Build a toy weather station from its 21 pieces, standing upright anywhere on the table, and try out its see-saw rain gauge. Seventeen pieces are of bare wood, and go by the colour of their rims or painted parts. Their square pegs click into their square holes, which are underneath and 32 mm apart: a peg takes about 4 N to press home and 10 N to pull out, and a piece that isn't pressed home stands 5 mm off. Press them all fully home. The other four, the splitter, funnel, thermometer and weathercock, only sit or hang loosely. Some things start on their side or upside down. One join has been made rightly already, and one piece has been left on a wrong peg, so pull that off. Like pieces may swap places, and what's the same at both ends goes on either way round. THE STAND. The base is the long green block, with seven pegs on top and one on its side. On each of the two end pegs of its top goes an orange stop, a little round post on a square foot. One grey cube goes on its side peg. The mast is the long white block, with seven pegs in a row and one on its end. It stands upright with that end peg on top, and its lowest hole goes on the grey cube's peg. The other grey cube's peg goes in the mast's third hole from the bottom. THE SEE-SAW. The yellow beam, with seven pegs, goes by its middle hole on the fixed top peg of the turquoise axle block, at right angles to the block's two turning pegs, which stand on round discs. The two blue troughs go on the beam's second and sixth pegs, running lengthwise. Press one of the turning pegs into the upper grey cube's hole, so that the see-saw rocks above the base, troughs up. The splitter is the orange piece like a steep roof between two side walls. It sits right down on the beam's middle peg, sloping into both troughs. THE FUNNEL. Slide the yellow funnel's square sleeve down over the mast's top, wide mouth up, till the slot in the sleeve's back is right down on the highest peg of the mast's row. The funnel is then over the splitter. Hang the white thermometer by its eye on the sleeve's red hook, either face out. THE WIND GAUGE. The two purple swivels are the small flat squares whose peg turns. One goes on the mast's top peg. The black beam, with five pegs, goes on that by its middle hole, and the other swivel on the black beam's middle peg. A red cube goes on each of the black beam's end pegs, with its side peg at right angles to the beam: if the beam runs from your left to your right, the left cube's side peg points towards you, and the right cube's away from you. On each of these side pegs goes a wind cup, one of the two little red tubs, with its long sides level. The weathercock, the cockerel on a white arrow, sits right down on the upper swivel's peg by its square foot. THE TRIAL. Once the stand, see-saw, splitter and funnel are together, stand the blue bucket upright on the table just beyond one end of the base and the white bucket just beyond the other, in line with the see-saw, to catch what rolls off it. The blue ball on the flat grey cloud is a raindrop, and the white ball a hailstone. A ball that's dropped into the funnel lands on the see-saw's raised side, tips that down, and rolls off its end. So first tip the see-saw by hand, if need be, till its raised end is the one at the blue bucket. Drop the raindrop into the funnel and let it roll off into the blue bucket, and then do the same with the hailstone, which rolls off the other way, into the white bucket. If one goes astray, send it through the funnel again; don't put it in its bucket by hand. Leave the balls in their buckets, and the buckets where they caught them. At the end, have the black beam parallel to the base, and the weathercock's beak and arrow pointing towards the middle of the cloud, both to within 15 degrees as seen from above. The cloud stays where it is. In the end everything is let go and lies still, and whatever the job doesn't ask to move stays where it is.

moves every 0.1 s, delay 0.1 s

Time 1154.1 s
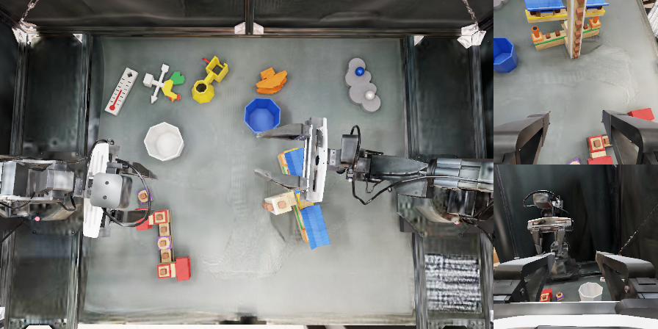C584 R503645272402482512489490401055 L457658252566575492507505600054

R456500561492511487500 L471486500503497508500
R463515562490512482500 L479490499502497506500
R470527563488512479500 L485493499502497505500
R481538560486513476500 L492498499501499504500
